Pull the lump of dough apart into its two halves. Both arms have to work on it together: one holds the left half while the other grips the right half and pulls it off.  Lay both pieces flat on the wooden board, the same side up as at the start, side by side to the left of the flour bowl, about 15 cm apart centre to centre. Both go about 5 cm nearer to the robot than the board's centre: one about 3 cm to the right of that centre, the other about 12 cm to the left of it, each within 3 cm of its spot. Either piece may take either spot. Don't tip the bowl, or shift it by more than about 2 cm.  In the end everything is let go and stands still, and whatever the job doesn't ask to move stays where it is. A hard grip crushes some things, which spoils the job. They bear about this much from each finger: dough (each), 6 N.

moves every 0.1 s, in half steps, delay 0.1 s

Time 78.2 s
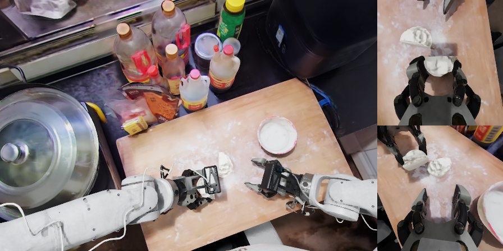C576 R544706269418550528532499595065e650618244 L514709259567573514520501402062e418612222

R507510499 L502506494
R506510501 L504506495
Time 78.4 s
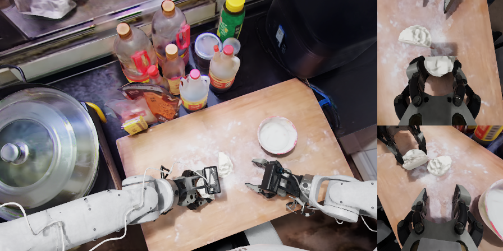C576 R545707268418550529532499595065e650619244 L514710259567573514520501402062e418612222

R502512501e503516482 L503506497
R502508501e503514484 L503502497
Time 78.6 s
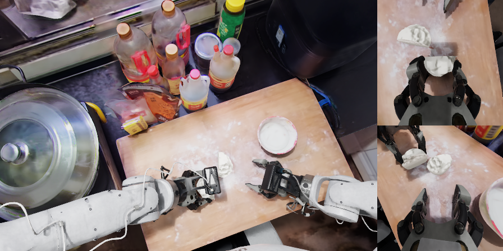C576 R545708268418550528532499595065e650620243 L514710258567573514520501402062e418613222

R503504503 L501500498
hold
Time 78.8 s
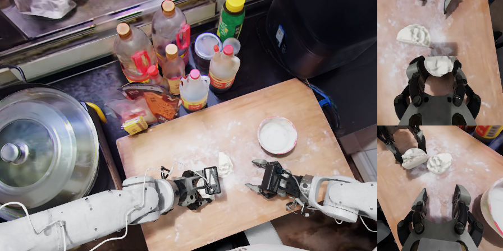C576 R545709268418550528532499595065e651621241 L514711258567573514520501402062e418613222

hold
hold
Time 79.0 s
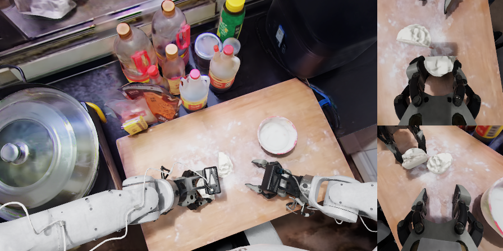C576 R545709268418550529532499595065e651621241 L515710258567573514520501402062e418613222

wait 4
R488480503501492498524 L501500498500500500522
R473460506499482497524 L501500498500500500522
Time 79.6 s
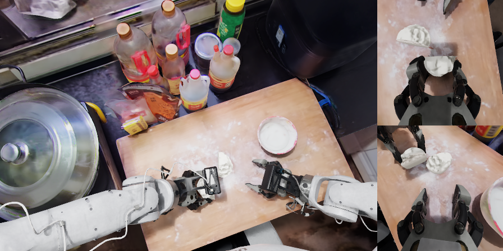C576 R545709268418551528531498595069e650620242 L515710258567573514520501402066e418613222

R460452513501478498517 L500500500500500500514
R457460519503480499505
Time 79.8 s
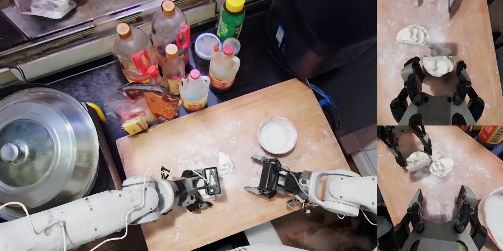C576 R542705269417552521524499597087e650618245 L515710258567573514520501402082e418613222

R454474521502482501500 L498486499
R450486524502484501500 L496472500
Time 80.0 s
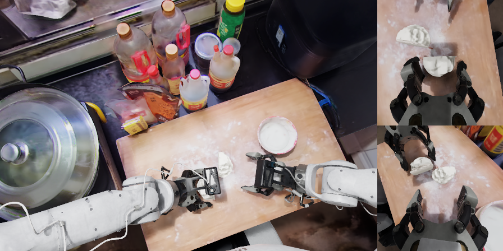C576 R538702269416553514516499599090e650621244 L515710258567573514520501402083e418613222

R454502526503486499500 L493452501499500502509
R460510522502486501500 L492440503500500500509
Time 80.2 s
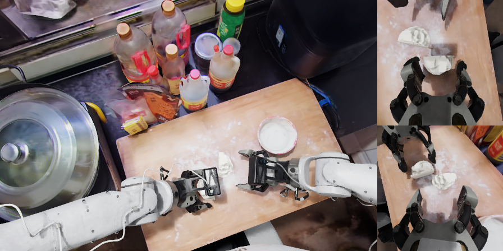C576 R534702271416554509510499600090e649628240 L514707257567573514520500402085e417611221

R476506516502494501500 L497458503503500499505
R482506512502496501500 L495466502502500501507
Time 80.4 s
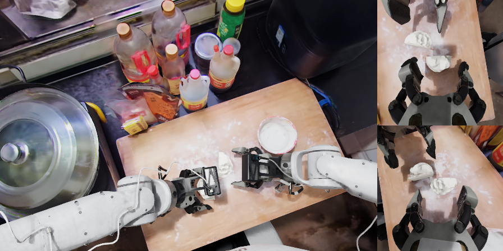C576 R530703273416554505506499600090e646635239 L514702258567573514520500402091e415607220

R482512505502492501500 L494464499499500502506
R484512506500492500500 L494462504
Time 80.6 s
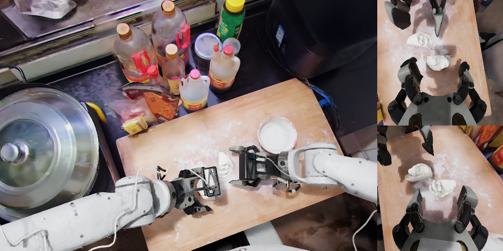C576 R529704273416554504503499600090e645638239 L513699257567573513520500402095e414605219

R489508506 L497474503
R489506504502498501500 L497478503
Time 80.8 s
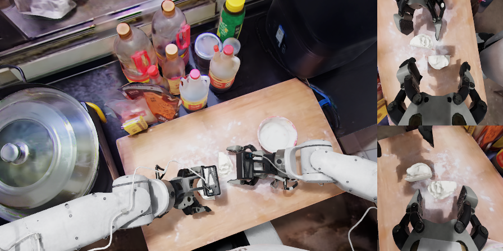C576 R527706274416554501501499600090e643641239 L513696257567573514520500402097e413603218

R490508502500496500500 L496480500
R491508501 L497482503
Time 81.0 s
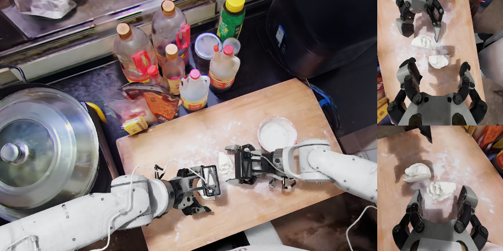C576 R527707274416554501500498600090e643642239 L512694257567573513520500402097e413602217

R492506503500498500500 L497486501
R494506499 L497486501
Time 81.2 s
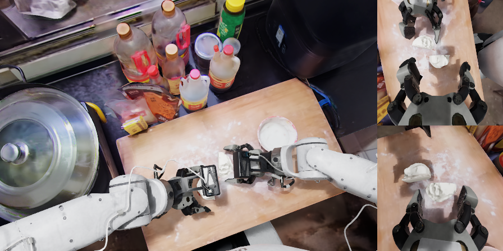C576 R526707274416554500499499600090e642644239 L512692257567573514520500402097e412601217

R495504502 L497490501
R496506500500498500495 L499490502
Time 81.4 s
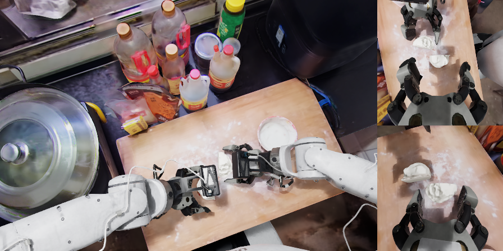C576 R525708274416554499498499600090e641645239 L512691257567573514520500402097e412600216

R494508499500498500495 L499490502
R493506501 L499490502
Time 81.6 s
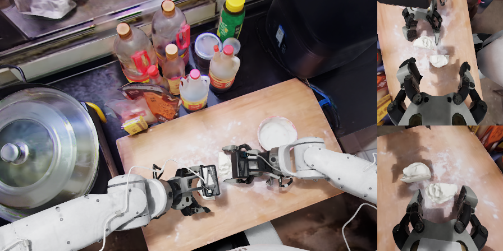C576 R525708274416554499498499600089e641645239 L512691257567573514520500402097e412600216

R496502500 L499494502
hold
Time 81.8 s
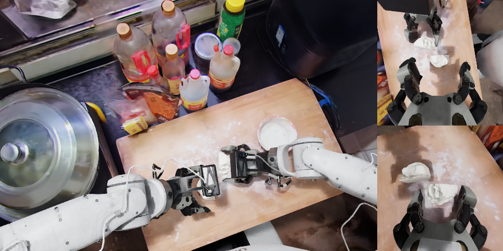C576 R524709274416554498497499600086e640646239 L512690257567573514520500402097e412600216

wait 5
R499500502502500501495
R500500500502500501495
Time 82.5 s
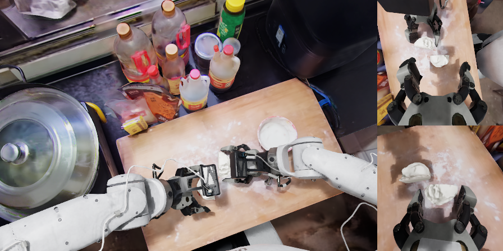C576 R524709274416554498497498600085e640646239 L512689257567573514520500402097e412599216

R500500500500500500495
R500500500500500500495
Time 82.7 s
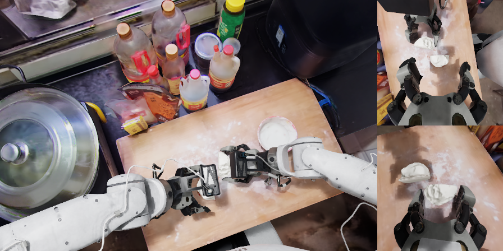C576 R524709274416554499497498600081e640646239 L512689257567573514520500402097e412599216

R500500500500500500495
R500500500500500500495
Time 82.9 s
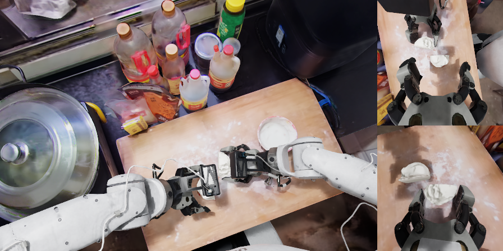C576 R524709274416554499497498600078e640646239 L512689257567573514520500402097e412599216

R500500500500500500495
R500500500500500500495
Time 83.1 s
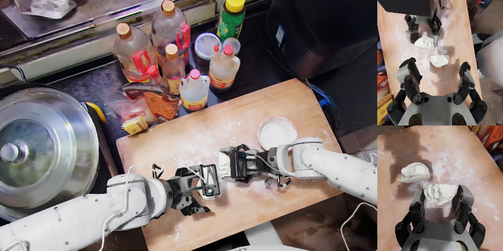C576 R524709274416554499497498600075e640646239 L512689257567573514520500402097e412599216

R500500500500500500495
R500500500500500500495
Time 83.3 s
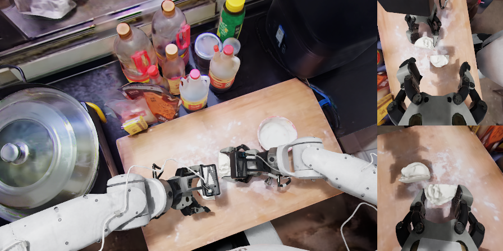C576 R524709274416554499497498600072e640646239 L512689257567573514520500402097e412599216

R500500500500500500495
R500500500500500500495
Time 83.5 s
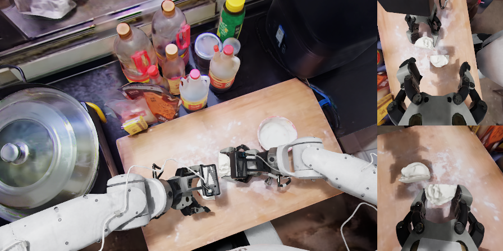C576 R524709274416554499497498600070e640646239 L512689257567573514520500402097e412599216

R500500500500500500495
R500500500500500500495
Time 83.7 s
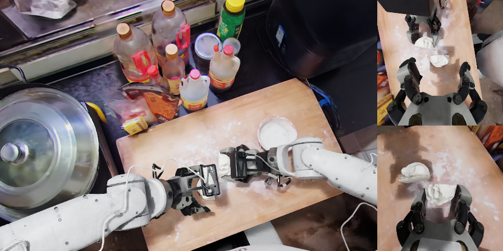C576 R524709274416554499497498600068e640646239 L512689257567573514520500402097e412599216

R500500500500500500495
R500500500500500500508
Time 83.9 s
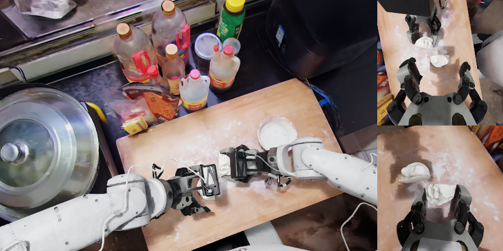C576 R524709274416554499497498600067e640646239 L512689257567573514520500402097e412599216

hold
hold
